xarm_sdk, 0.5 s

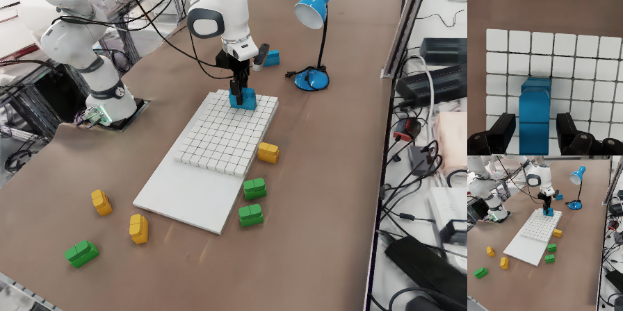R 506 127 88, 0 -1 -100, 7 -100 1, 46. Camera 857 -626 722, -33 57 -75, 92 37 -12
arm.set_servo_cartesian([506.1, 127.3, 87.6, 179.4, 0.2, 4.0])
arm.set_gripper_position(621)

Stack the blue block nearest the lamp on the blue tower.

arm.set_servo_cartesian([506.1, 134.3, 158.4, 179.5, 0.3, 3.2])
arm.set_gripper_position(831)
